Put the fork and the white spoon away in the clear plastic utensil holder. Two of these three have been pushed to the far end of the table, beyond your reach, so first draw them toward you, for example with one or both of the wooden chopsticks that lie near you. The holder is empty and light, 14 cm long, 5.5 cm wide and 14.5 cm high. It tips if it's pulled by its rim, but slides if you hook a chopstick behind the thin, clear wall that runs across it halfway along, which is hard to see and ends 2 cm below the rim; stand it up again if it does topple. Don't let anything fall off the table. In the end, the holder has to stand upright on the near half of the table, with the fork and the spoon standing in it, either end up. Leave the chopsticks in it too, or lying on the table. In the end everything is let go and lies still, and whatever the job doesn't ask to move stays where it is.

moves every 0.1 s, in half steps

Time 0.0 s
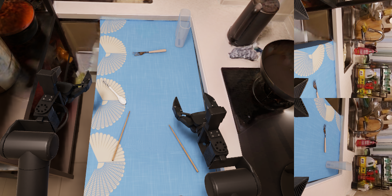C564 R555658337481526595598500520108e576650191 L447659360514527595599497487109e438655216

R502506490500498500460
R504514479497498499460
R510532457495494498460e553472460
R511540439494490496472e571458446
R522560417490488491489
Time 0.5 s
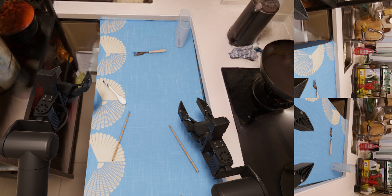C564 R557664328476529593597499525063e585645183 L447659360514527595599497487109e438655216

R520568403487488495500
R523570395485488495500
R523570395484486494500e551424431
R525570394484486494500e551422441
R524570392484486492500
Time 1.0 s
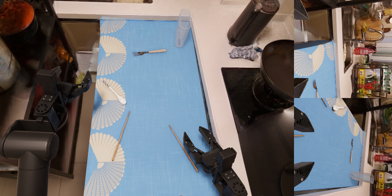C564 R562679303466540585593498537061e595628166 L447659360514527595599497487109e438655216

R523568390482488494500
R524564392482486494500
R523556406484488494500
R522548417487490495500
R515532442490492498500
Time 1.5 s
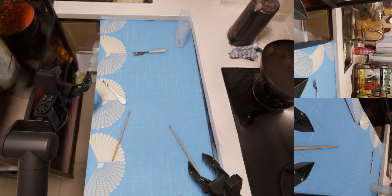C564 R567692280459551576588500547061e598615157 L447659360514527595599497487109e438655216

R512522460492496497500
R504508483
R501504493
hold
hold
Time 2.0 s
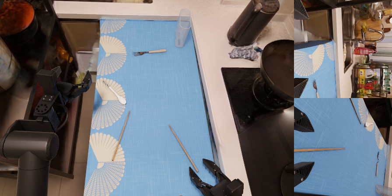C564 R568694277459553574588500548061e598613156 L447659360514527595599497487109e438655216

R501506497500500500467
R503510497500500500467
R504522494500498500476
R504528494500498500492
R506536493
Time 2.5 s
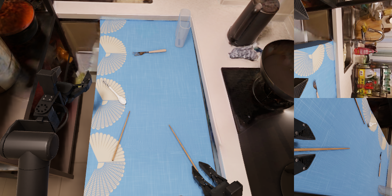C564 R569699275459554574587500549030e598614157 L447659360514527595599497487109e438655216

R504536494
R503530497
R500520500
R498512501
R498508501
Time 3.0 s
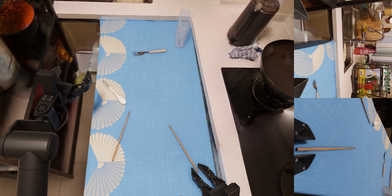C564 R570705274459554574587500549029e597617158 L447659360514527595599497487109e438655216

hold
hold
hold
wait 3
R500504500500500500471
R500506500500500500471
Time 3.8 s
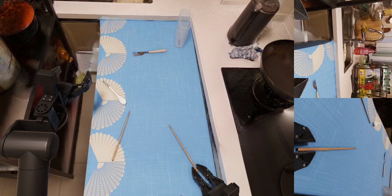C564 R570706274459553574587500549012e597618159 L447659360514527595599497487109e438655216

R500504500500500500481
hold
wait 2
R499492503501500502496
R497482508502502504496
R491472530498508512496
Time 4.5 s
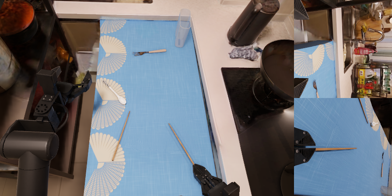C564 R569704276458552574588503548005e597619160 L447659360514527595599497487109e438655216

R486470549497512519496
R477468584499516529496
R469476606498520536496
R462480620497520540496
R461484625496522543496
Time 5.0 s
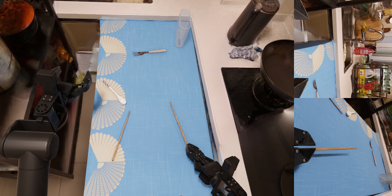C564 R562700298457544579589532531005e593632170 L447659360514527595599497487109e438655216

R462486627494522542496
R460484627493520540496e476570593
R460478627490520539496e481558599
R461476623488520538496
R458466622487518536496
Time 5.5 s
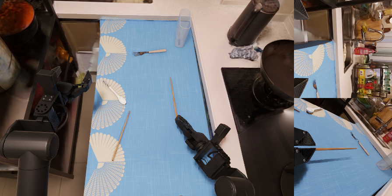C564 R552697328458538583576565509005e584648193 L447659360514527595599497487109e438655216

R458460622486518534496
R462452622484518535496e478524613
R462450620482518534496e484512617
R463452618480516530496
R456448616477514533496
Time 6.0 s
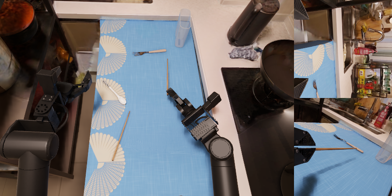C564 R542688357460542582552584483005e575653221 L447659360514527595599497487109e438655216

R458442616474514535496e466484630
R462436616473514533496e475468632
R460436612469512530496
R458432611468514533496
R464428600471514530496
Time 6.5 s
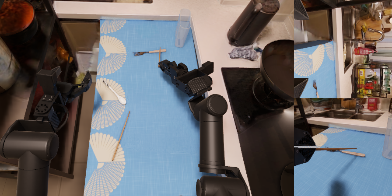C564 R532676383456553573523585452005e565644252 L447659360514527595599497487109e438655216

R468436585472510527496e490426604
R478452561483508520496e509440572
R492470538488504507496
R495490515493500503496
R499490507
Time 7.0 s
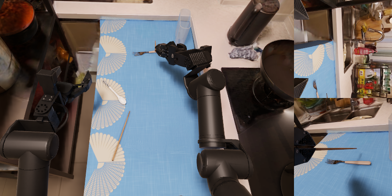C564 R527668394453557568510580440005e564633267 L447659360514527595599497487109e438655216

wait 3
R504506500498502501496
R507514501496504502496
R513524499493504503496
R516528496488504503496e523494503
R520520481484504503496e532500498
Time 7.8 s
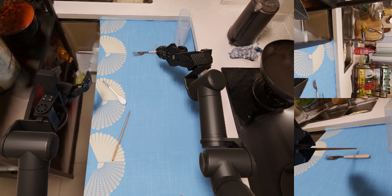C564 R530672393453560565506575434005e566632268 L447659360514527595599497487109e438655216

R523514467482500499496
R512498451481496501496
R511486439480494504496
R510484441484492503496e534516477
R511486448486494502496e540510481
